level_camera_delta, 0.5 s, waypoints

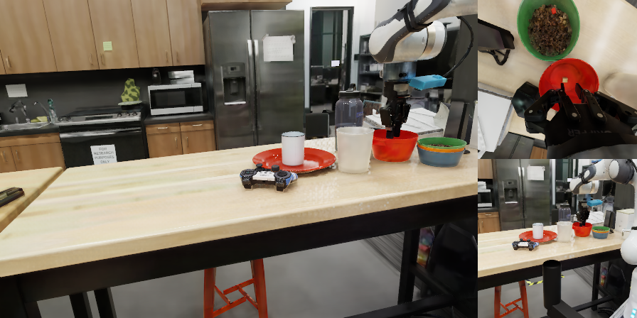R 468 225 944, -1 100 0, -82 -1 -58, 33. Camera 305, -2 28 96, 100 6 0

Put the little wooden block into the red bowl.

R503413488499501499556
